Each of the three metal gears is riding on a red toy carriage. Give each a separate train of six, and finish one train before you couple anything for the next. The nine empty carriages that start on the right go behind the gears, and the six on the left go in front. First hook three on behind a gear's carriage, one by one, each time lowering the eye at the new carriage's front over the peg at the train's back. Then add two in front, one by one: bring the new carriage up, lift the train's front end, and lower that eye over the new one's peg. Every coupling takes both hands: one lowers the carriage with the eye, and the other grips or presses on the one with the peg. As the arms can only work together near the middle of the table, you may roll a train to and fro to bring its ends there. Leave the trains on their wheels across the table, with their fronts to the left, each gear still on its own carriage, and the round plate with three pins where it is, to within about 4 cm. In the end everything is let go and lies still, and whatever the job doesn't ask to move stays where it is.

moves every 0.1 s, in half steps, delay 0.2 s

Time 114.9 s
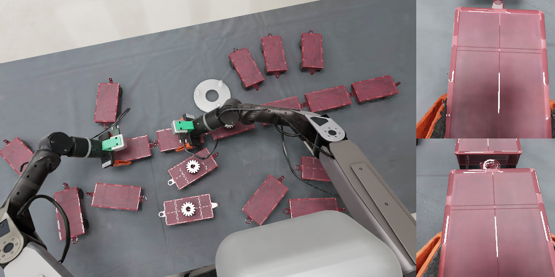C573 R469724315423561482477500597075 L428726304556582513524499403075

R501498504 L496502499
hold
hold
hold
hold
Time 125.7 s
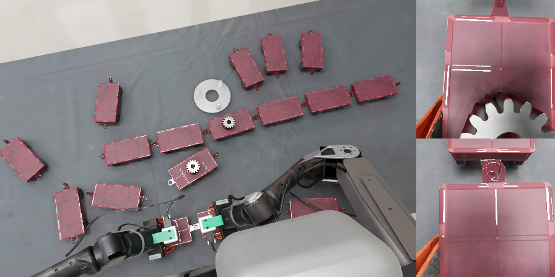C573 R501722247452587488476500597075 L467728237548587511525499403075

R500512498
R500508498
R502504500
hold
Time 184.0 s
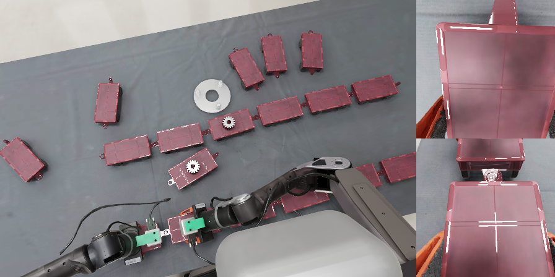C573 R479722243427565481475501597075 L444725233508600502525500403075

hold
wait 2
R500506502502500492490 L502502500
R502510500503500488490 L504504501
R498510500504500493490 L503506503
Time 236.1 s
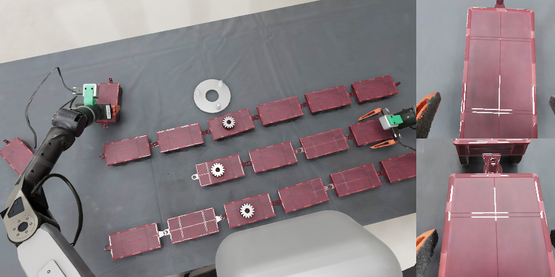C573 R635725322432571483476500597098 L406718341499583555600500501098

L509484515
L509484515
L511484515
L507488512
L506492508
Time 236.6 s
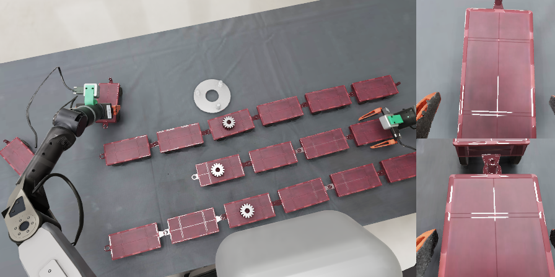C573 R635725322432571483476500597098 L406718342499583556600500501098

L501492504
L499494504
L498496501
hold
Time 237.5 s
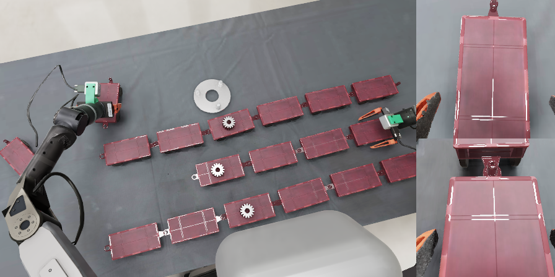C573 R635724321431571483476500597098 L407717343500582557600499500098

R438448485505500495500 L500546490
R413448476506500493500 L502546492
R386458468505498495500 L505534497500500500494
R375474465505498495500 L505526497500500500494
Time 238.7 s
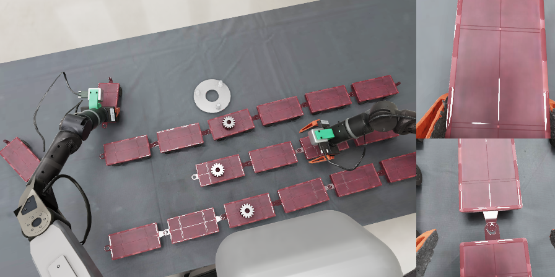C573 R574713305442580487480502598098 L406725343500582558600500501075

R336498455505490497500 L501508496
R337498451503488497500 L499508496
R333496449503488497500 L499506496
R333496449503488497500 L501506496
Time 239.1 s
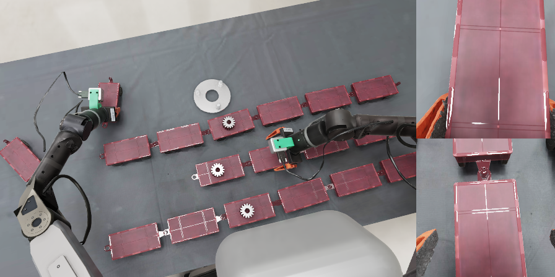C573 R549713300445583489481501598098 L406725343500581558600500501075

R336496447503488497500 L499506496
R339498450503490497500 L501506496
R363496456500492498500 L501506496
R386496460500492498500 L501506496
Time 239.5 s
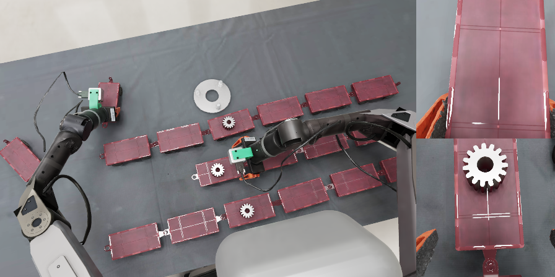C573 R521713292449585488479501598098 L406725343500581558600500501075

R428498474502494499500 L501504496
R459498482 L501504496
R482498489 L500504498
R492500498 L500504498
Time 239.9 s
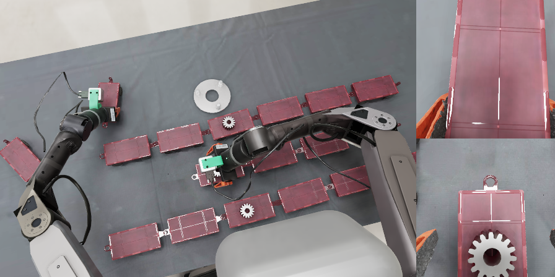C573 R500713286452587487476501597098 L406725343500581558600500501075

R496500501 L500504498
R496500499 L500504498
R496500499 L502504499
R496500499
hold
L500504498
L500504498
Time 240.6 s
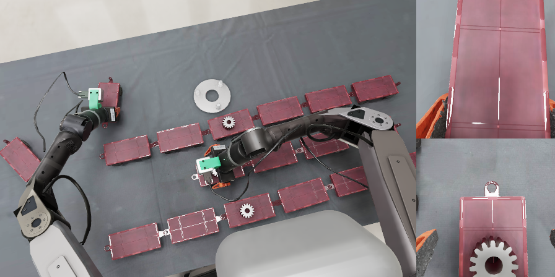C573 R499713285452587487475500597098 L406725343500581558600500501075

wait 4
R500502500 L501494496
L501484496
R500512500 L508462485498508500490
R500522500 L514440479500516500490
R500532498 L525414459504530501490
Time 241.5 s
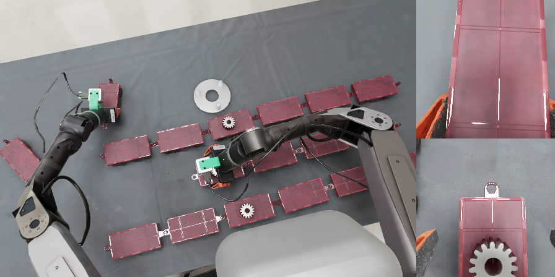C573 R499713285452587487475500597098 L406725342500582558600500501075

R501540494 L528394445508540500490
R502542492 L526382434512546501490
R500542492 L528390427512548501490
R500532492496500501494 L539412419510550500490
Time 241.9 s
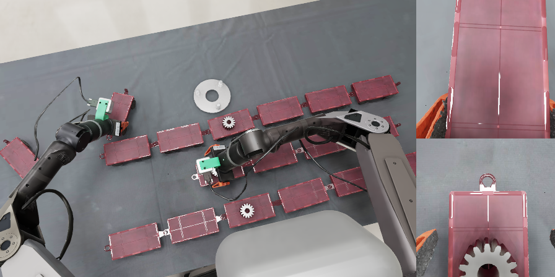C573 R499719287452587489475499597098 L418718328516584551597498474075

R500524492496500501494 L541426419509550498490
R499512496498500501484 L542442420509550498490
R499506496500500502487 L542454422511550499490
R497502495500500502475 L547468419508550500490
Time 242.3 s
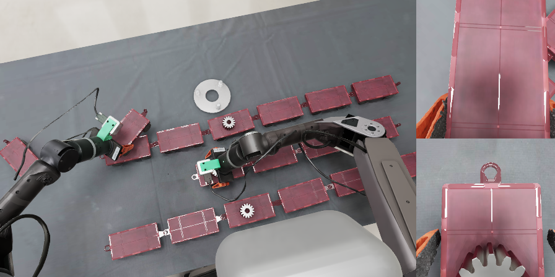C573 R500724286452587488476500597090 L429709308535584541579497439075

R499502496498500501480 L547480417506550499490
R499502498500500500488 L551496418507552498490
R499502498500500500488 L548506421507548498490
R499500498500500500488 L540518438506536499490
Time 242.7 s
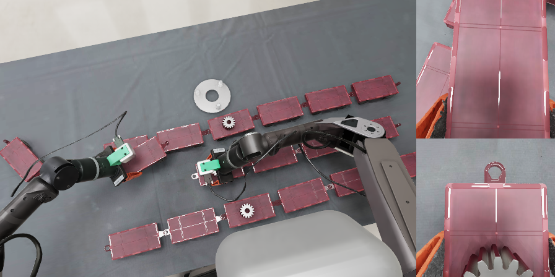C573 R499725286452587488475500597075 L441708288550583526549497413075

L532522454506528499490
R499496498499500504490 L517526482508514500490
R500494498499500506490 L505528503508502500490
R500486498497500512490 L500524518508498500490
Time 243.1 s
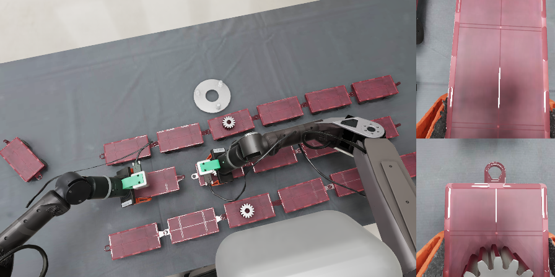C573 R499725286452587488476500597075 L449716273556582511526496403075

R500478498494500517490 L498518524508498500490
R504474501496500517490 L501506529510498500490
R505472505496500517490 L505498530510498500490
R505476505497500514490 L510494527508500502490
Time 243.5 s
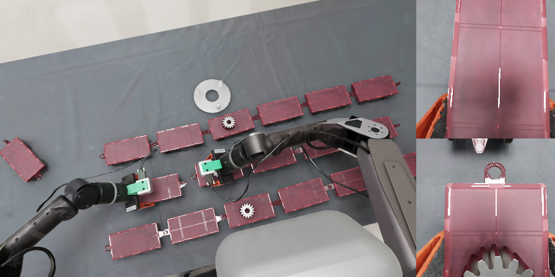C573 R499723285445582486475501597075 L450725270556582510524495403075

R504480507498502510490 L513492524506500501490
R501486506 L515492524508500502490
R499492504502500500490 L515492522508500502490
R498494501 L513492522506500501490
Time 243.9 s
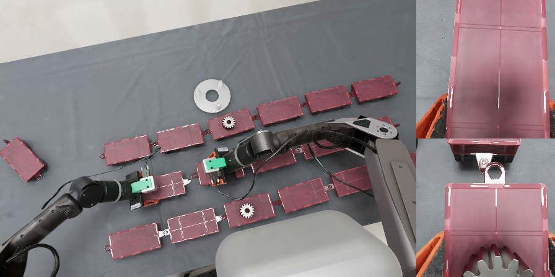C573 R499720286440578484476501597075 L453725272557581511524497403075

R498496501502500499490 L509490521
R498494501 L502492517
R496492501 L494492515505498503490
R496490501 L492492515505498503490
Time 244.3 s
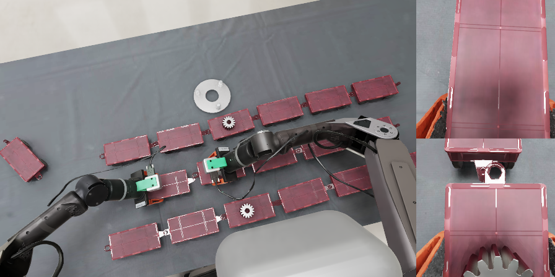C573 R500721286441579485476501597075 L457725273557581512524498403075

R496490501 L492492515
R496490501 L490492514
R496490501 L492492515
R496492501 L493492513
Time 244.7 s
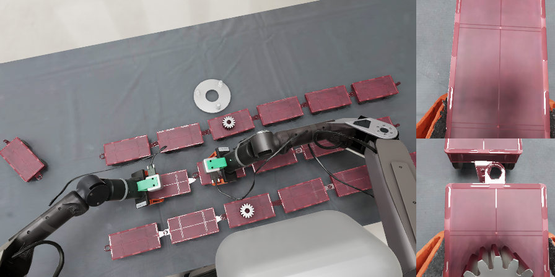C573 R500721286441579485476501597075 L457725273557581512524498403075

R496494501 L496492509
R498496500 L498492508
L499494504
L501494504
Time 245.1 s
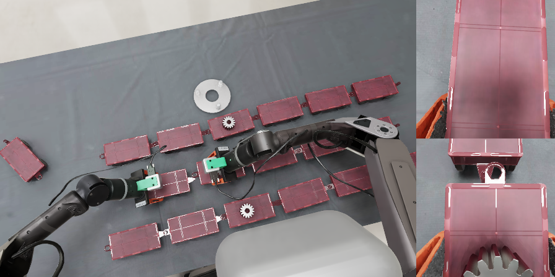C573 R500720286440579485476500597075 L457725274556582513524499403075

L501496502
L501496502
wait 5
L500500502
L501500504
R500502500 L502500507
R500504500500500498490 L502500507
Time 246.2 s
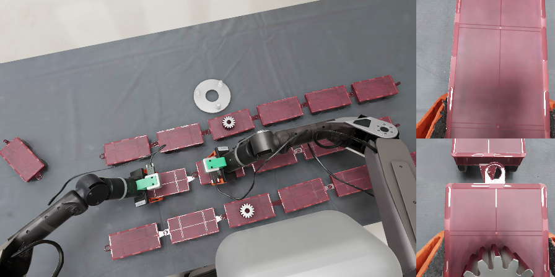C573 R500720286440579485476500597075 L456725275556582514524500403075

R500504500 L504500507
R500506500499500494490 L505500503
R500510500500500490490 L503500503
R498510501502500490490 L504500501
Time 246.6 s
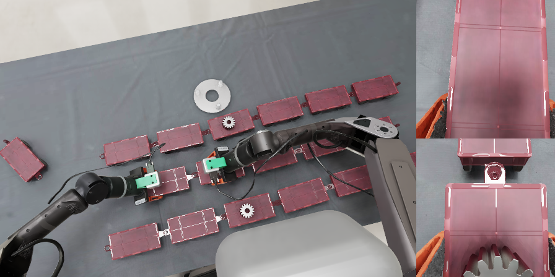C573 R500720286441579485476500597075 L456725276555582514525500403075

R498508500502500492490 L504498501
R498508500502498492490 L504498499
R500510502502498490490
R500508502504500493490
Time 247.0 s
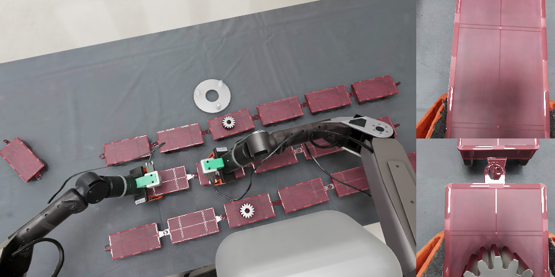C573 R500721286445582485476501597075 L456725276555582514525500403075

R500506500 L504500501
R502508500 L504500501
R502506499
R502506499
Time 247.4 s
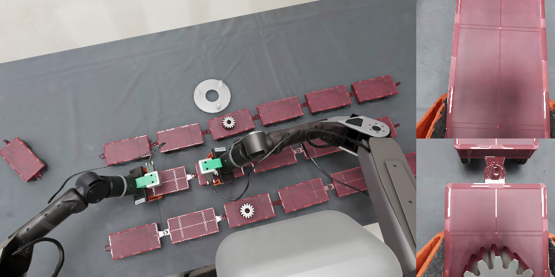C573 R499722286447584487476500597075 L456725276555582514525499403075

R502506499
R502506499
R502504499
hold
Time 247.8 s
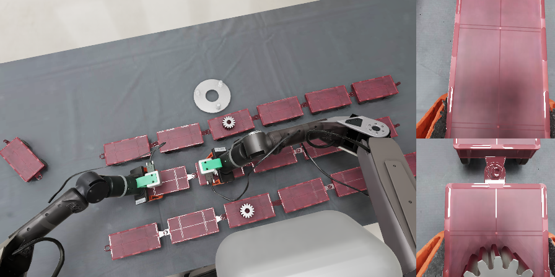C573 R499722286448584487476500597075 L456725276555582514525499403075

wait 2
R502506500501500496490 L502502500
R500510500502500492490 L504502499
R498510500501500494490 L502504499
R496508499 L500506498
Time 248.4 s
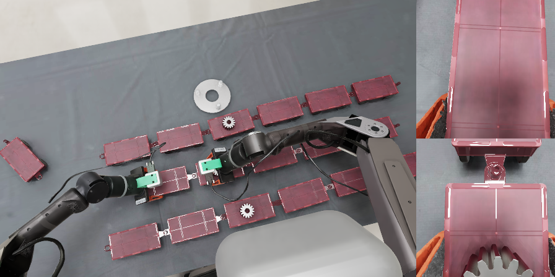C573 R499723286449585487476500597075 L456725276556582514525499403075

R498506500 L500504500
hold
L502500500500500500524
L502500500500500500524
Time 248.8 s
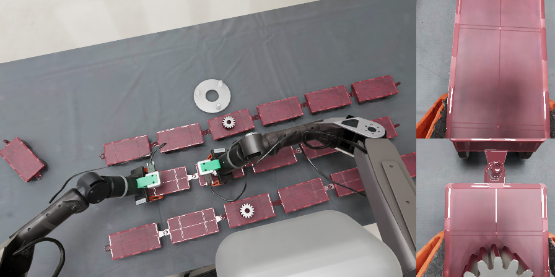C573 R499724286451586488476500597075 L456725276555582514524500403075

R504502501 L502492500500500500517
R508502500 L500484500
R519502505 L499470498
R531500508 L496460499
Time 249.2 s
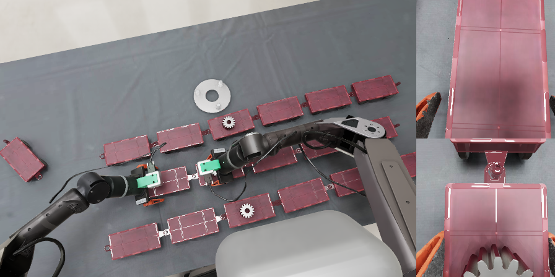C573 R499724286451586488476500597075 L457725276556582514525500403097

R542502512 L475462502500490500500
R550502516 L455468505498480500500
R543502517 L414482514500458500500
R535502515 L383492523500442500500
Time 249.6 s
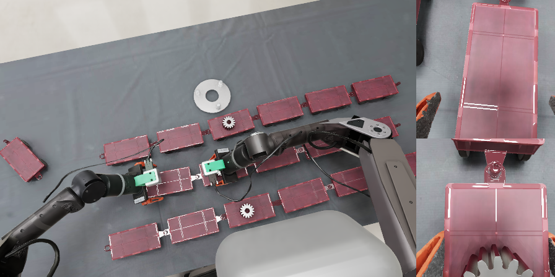C573 R503724286450586487474500597075 L455718277556581516528500404098

R520500511500502498525 L353500521500430500500
R512500509500502498525 L340502524502424500500
R509490506500502498517 L337504519501422502500
R507484504 L339504520501424502500
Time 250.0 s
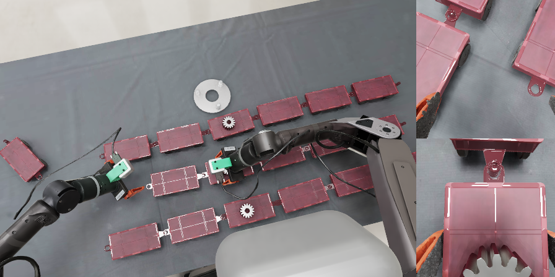C573 R507724288451586487475500597089 L434715283546580539565499424098

R487472501500500502500 L342502521502426500500
R472464497499500506500 L344502521502424500500
R429462487496500517500 L344502521501424502500
R391466475494500525500 L346502522501426504500
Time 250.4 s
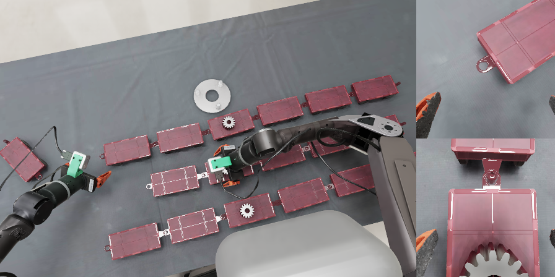C573 R506721288450586487476500597098 L402716289519579558596498472098

R368482465491500529500 L348502524501428504500
R358494459492498531500 L354498532503428503500
R377502457491498527500 L358498533503428503500
R399506459491498520500 L362500532501430504500
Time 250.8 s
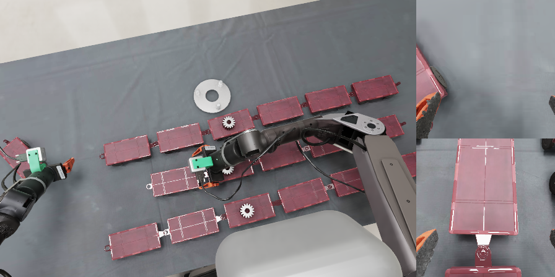C573 R489714285437576485476500597098 L374717292489579561598498521098

R439506473495498511500 L389500530501442504500
R469506482497498505500 L415500528501454502500
R489504493 L452502519500472502500
R498506500 L476500513500486500500
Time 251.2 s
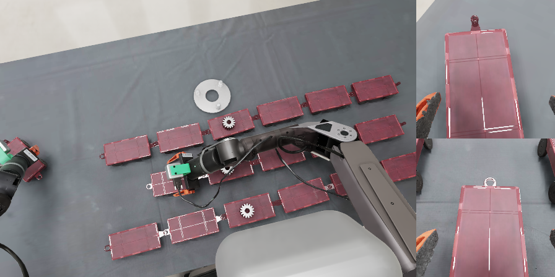C573 R469714279427565482476500597098 L345716297459577548576499565098

R502504500 L494500507
R502504500 L496498501
R502504500
R502504500
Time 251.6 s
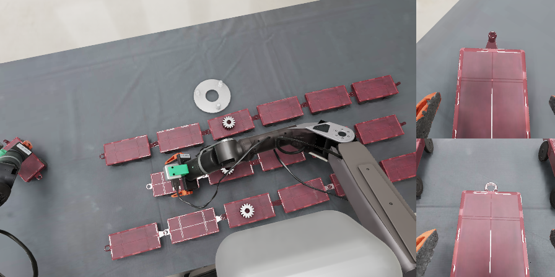C573 R467714279426564481475500597098 L339717299453577543567500575098

R502504500
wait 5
R500508500 L500506500
R498514500500502500500 L500514498
R493526494500506500500 L501528496
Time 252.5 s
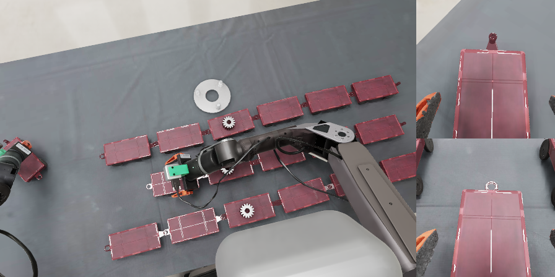C573 R468715279426564481475500597098 L338717299452577543566499575098

R488532491500508500500 L503538495
R489538487 L504546493
R493538488 L503544497
R496530493500502500494 L502536499498500501494
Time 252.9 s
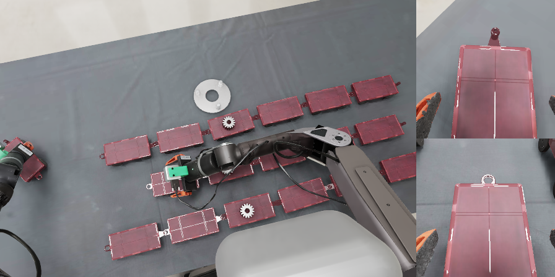C573 R467720279425565484479500598098 L338721299452577543566499575098

R498522493500502500494 L504528499498500501494
R498510493498500501484 L504516501500502500484
R497504497498500500487 L502510499500502500487
R498500500500500500475 L499506496500500500474
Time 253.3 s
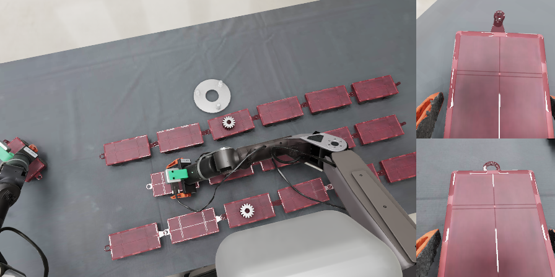C573 R466725278425565485480500598090 L338726299452577543566500575090

R498498500502500500480 L499506496500500500480
R499498498500500500488 L501506496498500500487
R499500498500500500488 L501506494498500500487
R498500500500498500488 L501506496500500500487
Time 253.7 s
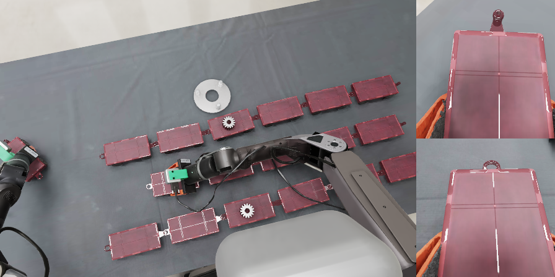C573 R466726278425564485480500598075 L338726299452576543566499575075

L501506496
L499506494
L501506494
L501506496
L503506497
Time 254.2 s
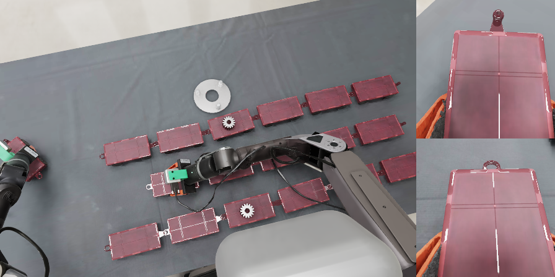C573 R466726278425564484480500598075 L338726300452576544566499575075

L501506496
L501504496
L501504496
L500504498
L502504499
L503494497
L501484496
L509462496498508500490
